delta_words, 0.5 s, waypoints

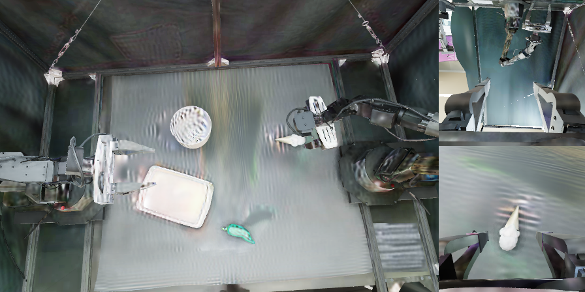R 242 828 288, -41 91 -4, -22 -6 97, 68. L -159 618 137, 100 -2 6, -6 4 100, 68. Camera 912, -1 96 29, 100 1 0

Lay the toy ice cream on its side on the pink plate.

R right 4 down 1 away 1 tipnear 4 ccw 2 tipright 1 L right 0
